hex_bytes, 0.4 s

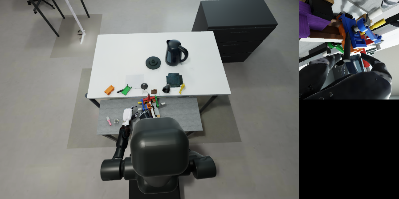R -37 1039 337, 26 52 81, -85 -27 45, 37, tips -2 97 167, -4 155 182, -10 98 117, -31 99 119, -48 100 120. L -126 1100 384, 61 61 51, -18 -52 84, 40, tips -7 109 158, -6 172 168, 8 110 110, 33 113 109, 41 114 111. Camera 1092, -1 92 40, 100 2 0

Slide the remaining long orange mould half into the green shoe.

6C57647467B18FF92A81680080080080080080080080080080080080080080080093E8EE73F7A18436E97D0800800800800800800800800800800800800800800800
